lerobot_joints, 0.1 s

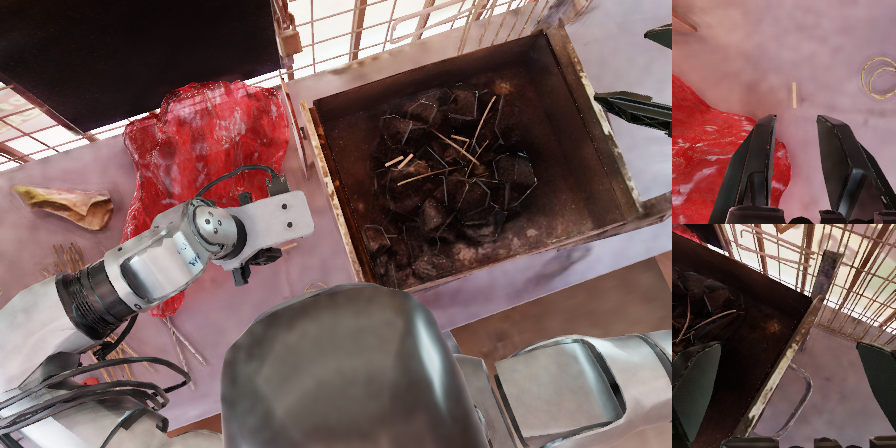R joints 8 -80 -58 5 36 49 81, 244 -338 240, 67 43 -60, 52 -86 -4, 82. L joints -84 60 -68 -31 -55 67 -32, 215 50 60, -3 -37 -93, -100 2 3, 24. Camera 103 3 691, 17 -5 -98, -30 -96 0
{"right_j1.pos": 8.4, "right_j2.pos": -79.6, "right_j3.pos": -58.0, "right_j4.pos": 5.5, "right_j5.pos": 36.2, "right_j6.pos": 49.3, "right_j7.pos": 81.4, "right_grip.pos": 100, "left_j1.pos": -83.7, "left_j2.pos": 59.9, "left_j3.pos": -67.7, "left_j4.pos": -30.7, "left_j5.pos": -55.3, "left_j6.pos": 66.6, "left_j7.pos": -32.2, "left_grip.pos": 30}

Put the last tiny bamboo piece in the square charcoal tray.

{"right_j1.pos": 8.4, "right_j2.pos": -79.6, "right_j3.pos": -58.0, "right_j4.pos": 5.5, "right_j5.pos": 36.2, "right_j6.pos": 49.3, "right_j7.pos": 81.4, "right_grip.pos": 100, "left_j1.pos": -83.0, "left_j2.pos": 59.4, "left_j3.pos": -68.9, "left_j4.pos": -30.9, "left_j5.pos": -53.6, "left_j6.pos": 66.0, "left_j7.pos": -31.2, "left_grip.pos": 30}
